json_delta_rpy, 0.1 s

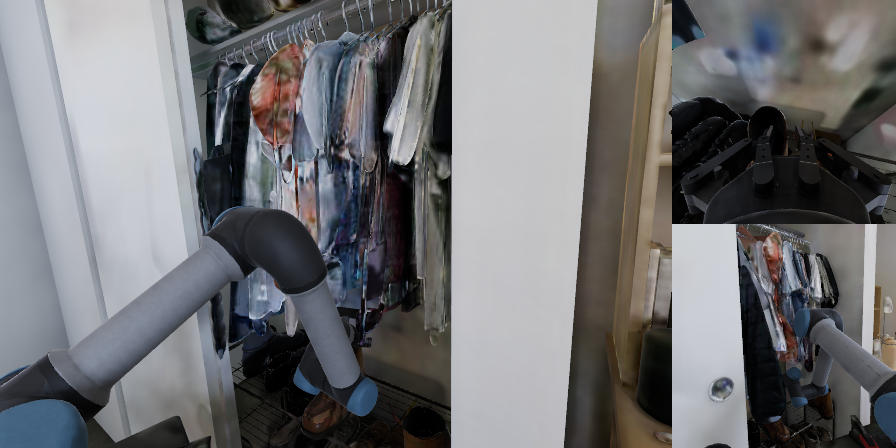R 779 77 -78, 77 18 -61, 22 -97 0, 32. Camera -26 -464 496, 79 59 -18, 59 -81 -6

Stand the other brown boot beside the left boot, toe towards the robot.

{"arm": {"position": {"x": -1.9, "y": -0.4, "z": 4.5}, "rotation": {"roll": 0.0, "pitch": -0.9, "yaw": 0.0}}}
